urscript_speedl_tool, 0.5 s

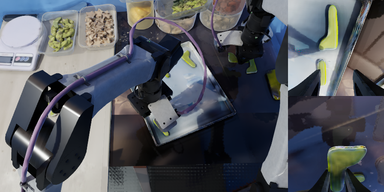R 277 654 470, 0 100 -2, 13 2 99, 16. L -12 639 293, -1 100 -2, -80 -2 -60, 39. Camera 688, -4 88 46, 100 5 0

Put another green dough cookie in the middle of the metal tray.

speedl(in_tool([0.074, -0.058, 0.001, 0.01, -0.01, 0.45]), a=5) # right
rq_move(249) # right
speedl(in_tool([-0.078, 0.055, -0.003, 0.00, 0.00, -0.69]), a=5) # left
rq_move(142) # left
